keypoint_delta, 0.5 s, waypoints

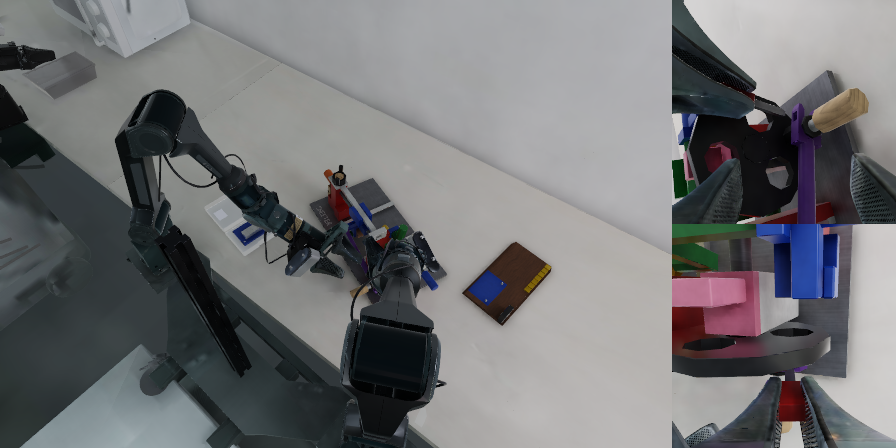R 95 814 439, -4 94 35, 44 33 -84, 11. L 23 818 481, 80 54 -28, -58 81 -10, 59. Camera 907, 0 81 58, 100 0 0

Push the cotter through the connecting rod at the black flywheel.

R495504500511505490500497509 L500500500497504500503496500
